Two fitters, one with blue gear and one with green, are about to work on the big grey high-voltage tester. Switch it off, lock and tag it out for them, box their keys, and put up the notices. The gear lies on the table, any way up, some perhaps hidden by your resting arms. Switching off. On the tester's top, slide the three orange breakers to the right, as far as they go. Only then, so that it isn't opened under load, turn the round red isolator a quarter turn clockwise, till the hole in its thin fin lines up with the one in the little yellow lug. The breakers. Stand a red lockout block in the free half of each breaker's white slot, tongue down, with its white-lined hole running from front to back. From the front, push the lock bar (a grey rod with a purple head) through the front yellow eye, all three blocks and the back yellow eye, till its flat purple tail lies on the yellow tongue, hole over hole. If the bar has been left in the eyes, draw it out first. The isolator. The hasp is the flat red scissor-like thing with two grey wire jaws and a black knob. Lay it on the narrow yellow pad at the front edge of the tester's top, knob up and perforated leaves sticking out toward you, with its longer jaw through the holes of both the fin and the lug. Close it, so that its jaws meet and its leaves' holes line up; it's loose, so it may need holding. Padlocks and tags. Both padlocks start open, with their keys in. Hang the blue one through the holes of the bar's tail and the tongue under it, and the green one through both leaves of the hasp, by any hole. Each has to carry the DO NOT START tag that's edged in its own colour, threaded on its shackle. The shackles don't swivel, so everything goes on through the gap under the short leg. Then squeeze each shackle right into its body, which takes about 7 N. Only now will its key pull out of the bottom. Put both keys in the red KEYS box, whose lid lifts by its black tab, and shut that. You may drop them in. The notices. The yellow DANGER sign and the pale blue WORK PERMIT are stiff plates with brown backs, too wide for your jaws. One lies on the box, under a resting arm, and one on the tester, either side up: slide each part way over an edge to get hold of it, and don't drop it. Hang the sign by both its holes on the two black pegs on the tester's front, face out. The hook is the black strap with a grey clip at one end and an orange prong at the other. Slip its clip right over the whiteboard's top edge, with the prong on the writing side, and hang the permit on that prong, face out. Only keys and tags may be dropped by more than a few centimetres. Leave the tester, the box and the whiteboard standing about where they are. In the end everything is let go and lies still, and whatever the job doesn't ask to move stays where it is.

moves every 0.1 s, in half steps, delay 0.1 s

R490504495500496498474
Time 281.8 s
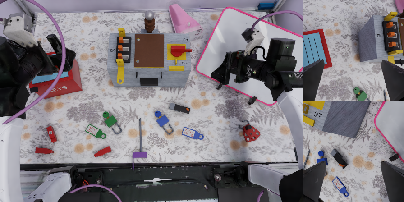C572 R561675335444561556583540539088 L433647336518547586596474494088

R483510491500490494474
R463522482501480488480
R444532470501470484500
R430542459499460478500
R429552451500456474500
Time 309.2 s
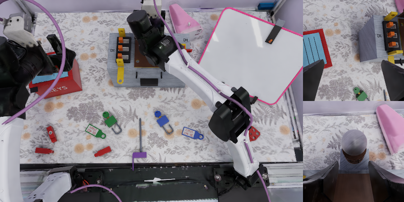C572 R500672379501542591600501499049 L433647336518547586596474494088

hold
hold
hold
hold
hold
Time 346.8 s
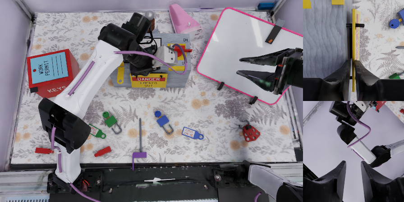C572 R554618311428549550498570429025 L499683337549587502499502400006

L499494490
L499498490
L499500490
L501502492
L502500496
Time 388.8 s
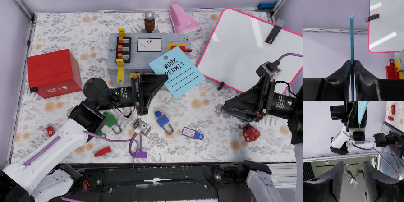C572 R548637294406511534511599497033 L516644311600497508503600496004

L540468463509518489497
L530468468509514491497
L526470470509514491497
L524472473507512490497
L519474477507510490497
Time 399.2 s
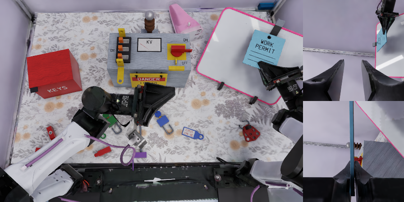C572 R594669341464495593507599509004 L517640301599490492510600498026

R510504501502510504497
R510504501502510504497
R508502501502506502497
R506498500
R502496500
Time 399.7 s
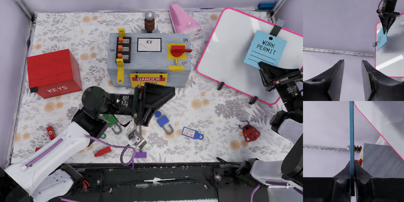C572 R595670341467494594506599509004 L517640301599490492509600498026

hold
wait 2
R502502500498500498497
R506506502
R508508503498502498497
R508512505496504498497
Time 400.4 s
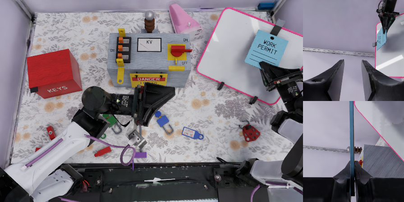C572 R596669341469493595506599509004 L517640301599490492509600498026

R506512504
R504510504
R504510504
R502510504
R502510502
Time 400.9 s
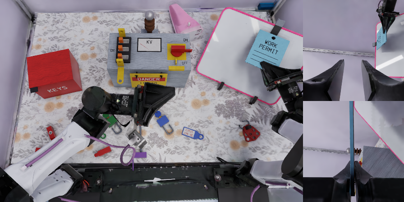C572 R597669341470493595507599509004 L517640301599490492509600498026

R502510502
R502510502
R502506502
hold
hold
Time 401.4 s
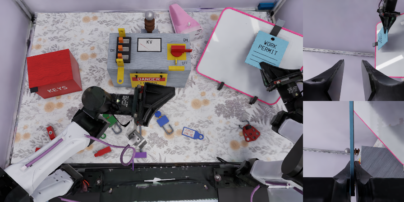C572 R597671341470495595507599507004 L517640301599490492509600498026

hold
hold
hold
R500498500504498500497
R500500500
R500500498506496500497
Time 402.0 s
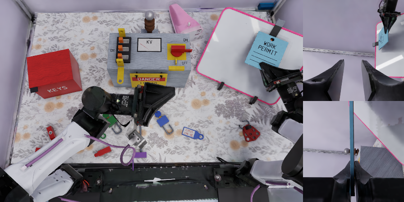C572 R597672341470496595507600506004 L517640301599490492509600498026

R498494496508496501497
R496488494508496501497
R494486494508494501497
R492488494506494500497
R492492494506494500497
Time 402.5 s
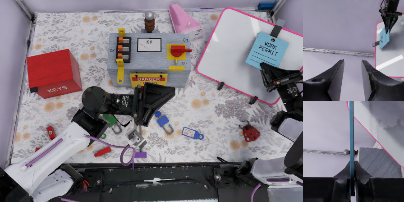C572 R598673342471494595506600508004 L517640301599490492509600498026

R490494495504494500497
R492496495504496500497
R492498495
R492500495
R492502495
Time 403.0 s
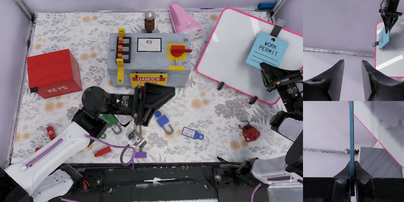C572 R598673342470493595506599509004 L517640301599490492509600498026

R494504496
R494504498
R494504498
R494504496
R494504496
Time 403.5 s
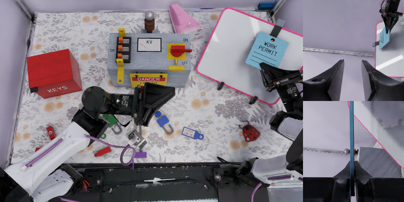C572 R598674342470493595506599509004 L517640301599490492509600498026

R494504498
R494506498
R494506498
R494506498
R494504496
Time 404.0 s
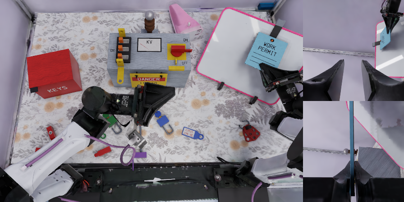C572 R598675342470493595506599509004 L517640301599490492509600498026

R494504496
R494502496
R492502495
R492502495
R494502496
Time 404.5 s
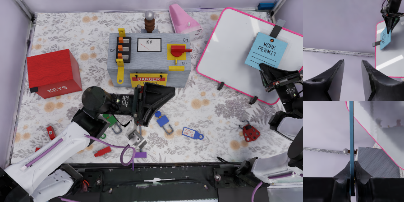C572 R598675342469493595506599510004 L517640301599490492509600498026

R494502496
R494504496
R494504496
R496504498
hold
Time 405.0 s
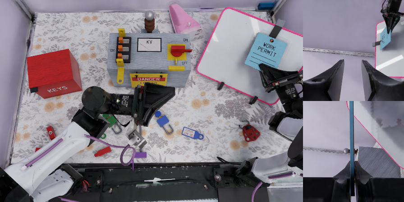C572 R598675342469492595506599510004 L517640301599490492509600498026

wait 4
R500506500
R500512502502498500497
R500512502
R500506502
hold
hold
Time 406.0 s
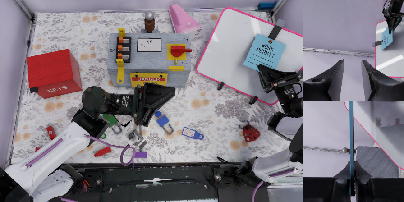C572 R598677342469492595505599510004 L517640301599490492509600498026

hold
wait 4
R500498500500500498540 L500502506496498502540
R500498500500500498540 L501502514492494501540
R500498500500500498540 L502502532482488503534
R500498500500500498540 L503502548472484504506
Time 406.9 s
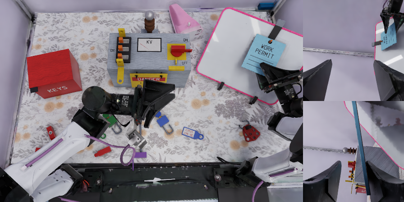C572 R598677342468492595505599510044 L517641301599491492509600496066

R505500486500500498540 L504500568462476504500
R510502473500500498532 L501498580456470503500
R513504453500500498509 L497502584450466503500
R516504437 L493506586448466503500
R510500439 L489508585446464501500
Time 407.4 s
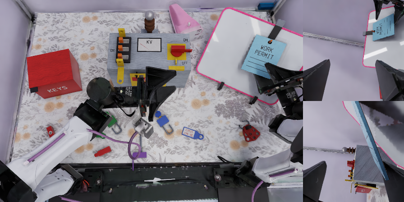C572 R601679337470493595505599509087 L518642312600494507507597475069

R505496446 L487508585446464499500
R496490464504494496500 L485510581446462499500
R491488477506494496500 L483508579448462497500
R489488487506496496500 L481510577450462497500
R491490491506498496500 L477510577450462495500
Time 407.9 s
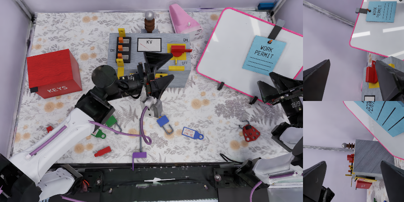C572 R602679331468494595505600508087 L517645325596500526513586450069

R493490492506500498500 L475512575450462495500
R495490492506500496500 L473512572450460493500
R494490494506500496500 L472510568452460491500
R498490496506500496500 L468510566454458491500
R500492498506500496500 L466510564455458489500
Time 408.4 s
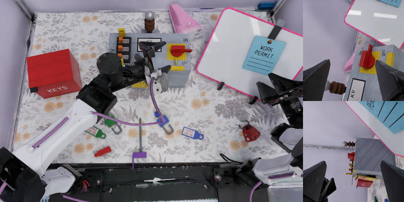C572 R601679331468494595504600508087 L514649337589509544527569432069

R500492498506500496500 L464508564457456489500
R500492498506500494500 L462508560457456487500
R500492498506500494500 L460508558459456487500
R500492498506500494500 L456508555461454485500
R500492500506500494500 L455508553461454485500
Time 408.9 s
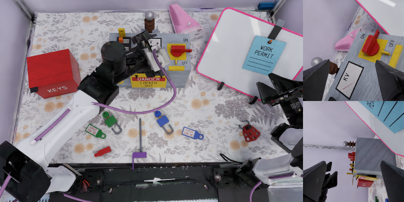C572 R601679330468494595503600507087 L508653347577520561546549426069

R500492500506500494500 L455510551463452486500
R498492500506500494500 L455508549465452484500
R498492500506500494500 L453508547467450484500
R500492500506500494500 L451508545467450484500
R500492500506500494500 L449506543469448484500
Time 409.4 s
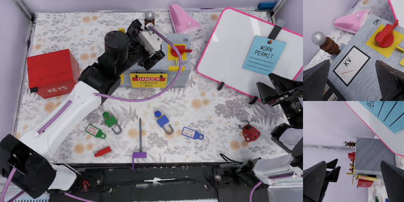C572 R601679330468494595503600507087 L502657354561531573567530432069

R500492500506500494500 L447504541471448482500
R500492500506500494500 L443504538473446482500
R498492500506500494500 L444504536475446482500
R500492500506500494500 L442504536477444484500
R500492500506500494500 L442504534479444485500
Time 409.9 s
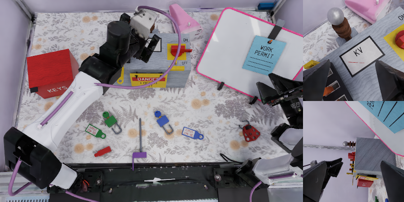C572 R601679330468494595503600507087 L494661360543541580584515447069

R500492500506500494500 L442508532479444485500
R498492500506500494500 L442514530481444485500
R498492500506500494500 L454506523487456489500
R500492500506500494500 L461508520491460491500
R500492498506500494500 L465504518493464492500
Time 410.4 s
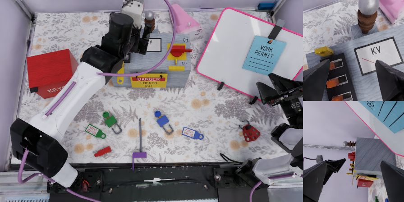C572 R601679330468494595503600507087 L486666364521551583596504473069

R500492498506500494500 L469500518495466492500
R498492500506500494500 L471500518496470494500
R498492500506500494500 L473498516498472496500
R500492500506500494500 L475496516500476496500
R500490498506500494500 L477494517500478496500
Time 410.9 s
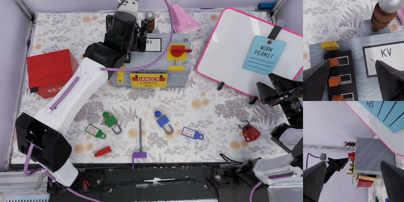C572 R601679331468494595503600507087 L483670366511556582599501485069

R500490498508500495500 L477492517502478496500
R498490498508500495500 L477492517502478496500
R498490498508500495500 L481488515502482496500
R498490498508500495500 L483488511504486498500
R498490498508500495500 L485488511504488498500
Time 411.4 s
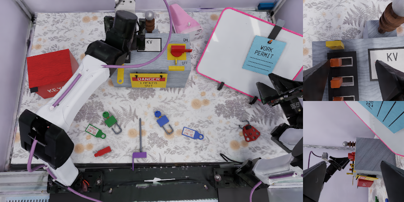C572 R601679331468494595503600507087 L481671367506558582600499494069

R498490498508500495500 L487488509504490500500
R498490498508500495500 L487488509504492500500
R498490498508500495500 L489486509504492500500
R498490498508500495500 L491484509506494498500
R498490498508500495500 L494484508506496498500
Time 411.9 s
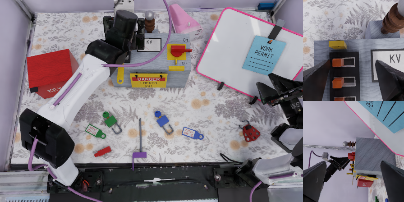C572 R601679331468494595503600507087 L480671367503557582600500497069

R500490498508500495500 L498490504
R498490498508500495500 L500492504
R498490500508500495500 L502492502
R498490498508500495500 L504492502
R500490498508500495500 L502492502
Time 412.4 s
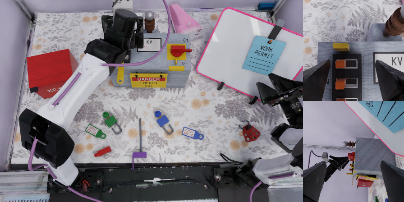C572 R601679331468494595503600507087 L479671368502557582600500498069

R500490498508500495500 L502494500
R498490500508500495500 L502496500
R498490498508500495500
R498490498506500494500
R500490498506500494500
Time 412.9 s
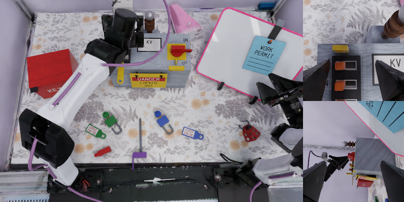C572 R601679331468494595503600507087 L479670368502556583600499498069

R500490500506500494500
R498490500506500494500
R498490498506500494500
R498490500506500494500 L500506498
R500490500506500494500 L500510498
R498490500506500494500 L498518498498500500500
R500490500506500494500 L498524498
R500490500506500494500 L498524496
R500490500506500494500 L498526496
R500490500506500494500 L498530496
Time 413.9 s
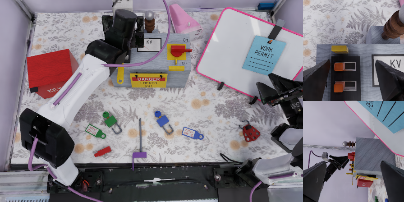C572 R601679331468494595503600507087 L479671369502555583600499498069

R500490500506500494500 L498528496
R500490500506500494500 L496522496
R500490500506500494500 L498514498
R500490500506500494500 L498514498
R500490500506500494500 L498514496
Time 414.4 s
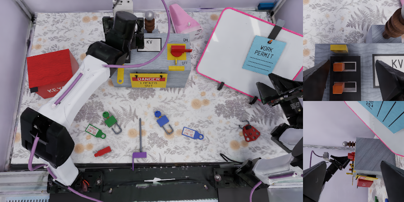C572 R601679331468494595503600507087 L479672369502555583600499498069

R500490500506500494500 L498516496
R500490500506500494500 L498514496
R498490498506500494500 L498510498
R498492498506500494500
R498492498506500494500
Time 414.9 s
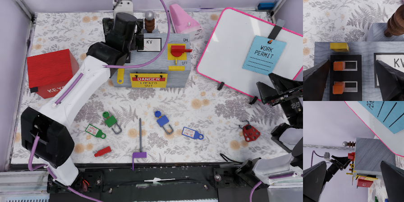C572 R602679331468494595503600507087 L479674368502556583600500498069

R498492498506500494500
R498492498506500494500
R498492498506500494500
R498492498506500494500
R498492498506500494500
R498492498506500494500
R498492498506500494500
R498492498506500494500
R498492498506500494500 L508500499
R498492498506500494500 L516500499
R498492498506500496500 L526500500
R498492498506500496500 L530500500
R498492498506500496500 L536500500
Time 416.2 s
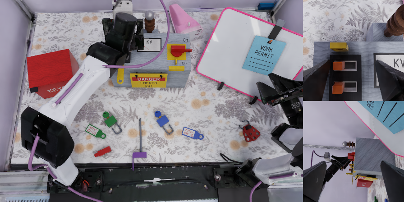C572 R602679331468494595504600507087 L480674368502556583600498498069

R498492498506500496500 L538500502498498502500
R498492498506500496500 L540498505
R498492498506500496500 L548498503
R498492498506500496500 L554496501
R498492498506500496500 L558496502
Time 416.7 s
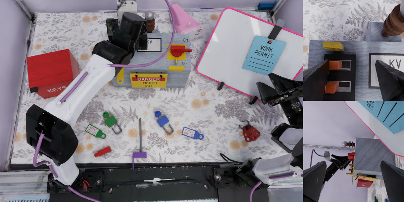C572 R602679331468494595504600507087 L482675368499557582600501501070

R498492498506500496500 L550496501
R498492498506500496500 L542496503
R498490498506500494500 L534496502
R500490500506500494500 L530496502
R500490500506500494500 L532496502
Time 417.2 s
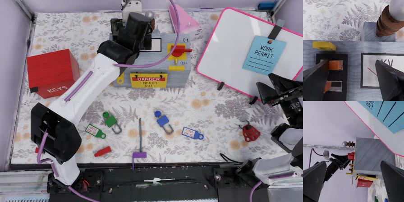C572 R602679331468494595504600507087 L485675368498557582600501501070

R500490500506500494500 L532496502
R500490500506500494500 L530496502
R500490500506500494500 L524496502502504496500
R500490500506500494500 L512494503502506494500
R500490500506500494500 L502494502502506494500
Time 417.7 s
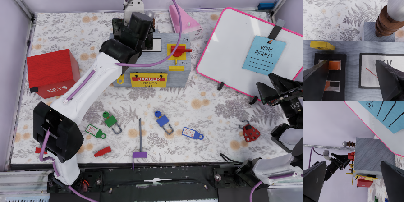C572 R602679331468494595503600507087 L485675368497558581600502502070

R498490500506500494500 L488492501502506494500
R500490500506500494500 L476492502502506494500
R500490500506500494500 L466490502502506494500
R500490498506500494500 L454490501502506494500
R500490500506500494500 L444486496
R500490500506500494500 L438482494
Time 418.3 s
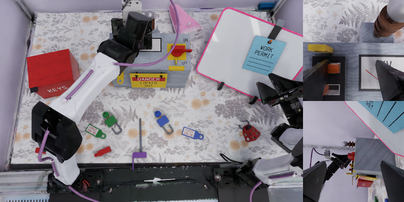C572 R602679331468494595503600507087 L485676369503558582600497499070

R498490500506500494500 L442482492
R500490500506500494500 L444484492503496508500
R500490500506500494500 L449486483497496510500
R500490498506500494500 L450490473493496510500
R500490500506500494500 L448490463487496511500
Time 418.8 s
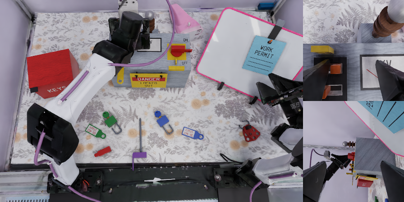C572 R602679331468494595503600507087 L485675369506558582600494497070

R500490500506500494500 L447490455483496511500
R498490500506500494500 L447488455483494511500
R500490498506500494500 L449486457483494511500
R500490498506500494500 L449490457481492509500
R500490498506500494500 L449494455481492509500
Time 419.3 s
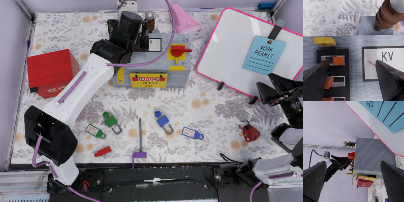C572 R602679331468494595503600507087 L484675366506561579600495496070

R498492500506500494500 L451496457483492509500
R498492500506500494500 L452502461485494509500
R498492498506500494500 L454508463485494509500
R500492498506500494500 L456508465485494511500
R498492498506500494500 L456510467487494511500
